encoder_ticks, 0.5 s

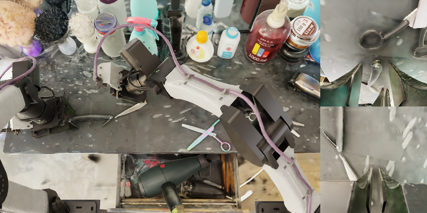R joints 48 135 102 -20 -28 -34, 329 149 19, 0 71 -71, 100 1 1, 10. L joints 9 94 49 -46 5 -95, 259 302 13, 0 -9 -100, 97 24 -2, 44. Camera 6 4 848, 33 4 -94, 1 -100 -4
2589,3586,3208,1820,1726,1666,10,2153,3123,2607,1530,2103,972,44

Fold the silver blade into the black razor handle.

2591,3575,3196,1821,1740,1669,10,2153,3123,2606,1539,2105,972,44
